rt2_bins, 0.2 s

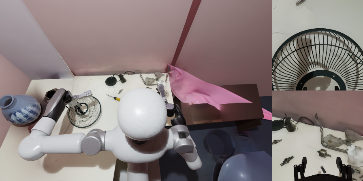R 424 -151 163, 84 32 -44, 35 -94 -2, 69. L 309 447 96, 3 -12 -99, -88 -48 3, 66. Camera -111 21 1206, 46 -2 -89, -3 -100 1

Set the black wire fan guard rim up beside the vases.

0 108 168 133 134 109 157 0 129 109 151 95 114 136 0
